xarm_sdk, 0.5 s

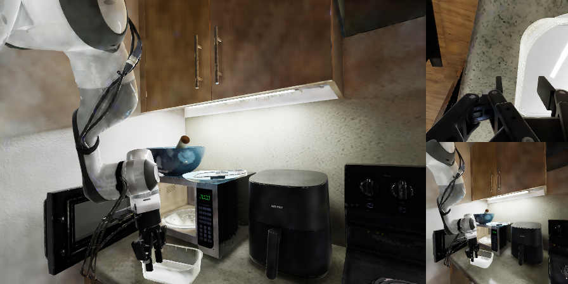R 522 115 61, -2 -16 -99, 100 2 -2, 45. Camera 6 -293 425, 93 37 0, 37 -93 -2
arm.set_servo_cartesian([522.1, 115.4, 61.3, -178.7, 9.2, 91.4])
arm.set_gripper_position(425)

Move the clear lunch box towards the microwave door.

arm.set_servo_cartesian([520.8, 115.6, 49.8, -179.9, 10.0, 90.5])
arm.set_gripper_position(426)
